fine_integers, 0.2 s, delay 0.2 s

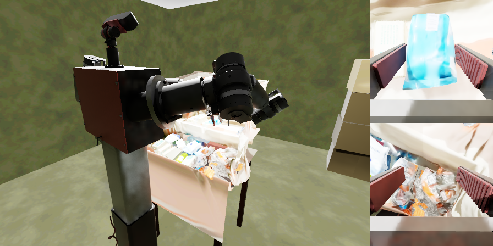R 492 -151 122, 28 1 -96, 40 -91 11, 79. L 674 -18 73, 54 -8 -84, -9 -100 4, 71. Camera -430 -635 506, 72 60 -34, 64 -77 0
49221,-15087,12197,29868,6570,4266,7905,67410,-1830,7258,29476,-1098,8744,7119

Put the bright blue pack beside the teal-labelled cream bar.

49221,-15087,12198,29868,6570,4267,8028,67962,-2506,7105,29448,-1125,8726,6464
